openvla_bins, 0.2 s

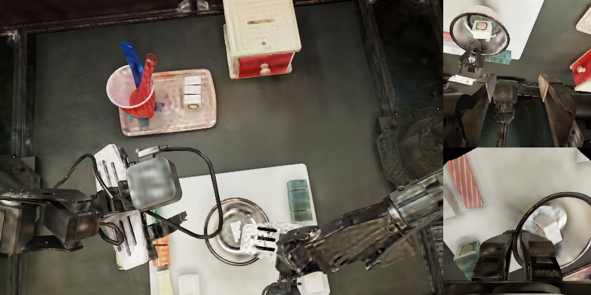R 82 172 626, -23 19 95, -96 -19 -19, 6. L -72 75 487, 59 0 81, -33 -91 25, 48. Camera 714, -1 -25 -97

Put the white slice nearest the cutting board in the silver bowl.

128 134 141 128 128 128 0 128 128 127 128 128 128 220
